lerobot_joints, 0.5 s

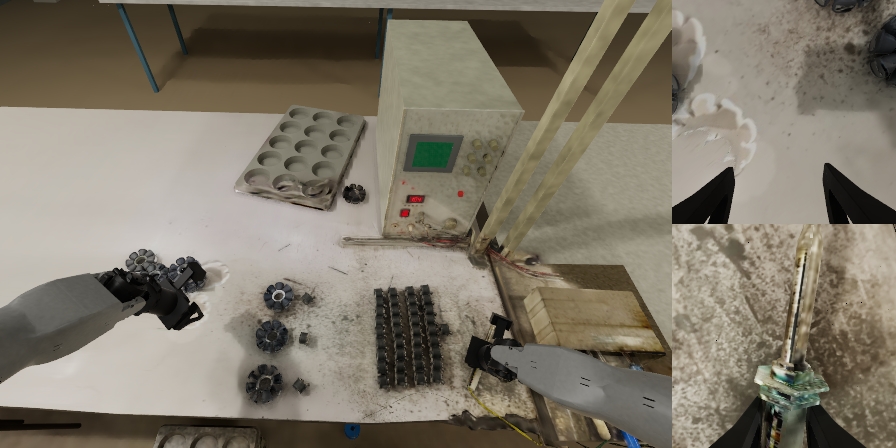R joints -33 -57 83 94 -115 0 -50, 447 -314 -6, 33 -15 -93, -42 -91 0, 27. L joints 47 71 -84 -90 53 31 18, 518 410 106, 28 -25 -93, -67 -74 0, 55. Torso joints -44. Base. Camera 155 59 861, 65 0 -76, 1 -100 0
{"right_j1.pos": -33.1, "right_j2.pos": -56.6, "right_j3.pos": 82.9, "right_j4.pos": 94.3, "right_j5.pos": -114.6, "right_j6.pos": 0.3, "right_j7.pos": -50.4, "right_grip.pos": 30, "left_j1.pos": 46.7, "left_j2.pos": 70.8, "left_j3.pos": -84.0, "left_j4.pos": -89.9, "left_j5.pos": 53.4, "left_j6.pos": 30.7, "left_j7.pos": 17.9, "left_grip.pos": 61, "t1.pos": -43.6, "forward.pos": 0.0, "left.pos": 0.0, "turn_left.pos": 0.0}

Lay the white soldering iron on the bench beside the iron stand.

{"right_j1.pos": -33.1, "right_j2.pos": -56.6, "right_j3.pos": 82.9, "right_j4.pos": 94.3, "right_j5.pos": -114.6, "right_j6.pos": 0.3, "right_j7.pos": -50.4, "right_grip.pos": 66, "left_j1.pos": 46.7, "left_j2.pos": 70.8, "left_j3.pos": -84.0, "left_j4.pos": -89.9, "left_j5.pos": 53.4, "left_j6.pos": 30.7, "left_j7.pos": 17.9, "left_grip.pos": 62, "t1.pos": -43.6, "forward.pos": 0.0, "left.pos": 0.0, "turn_left.pos": 0.0}
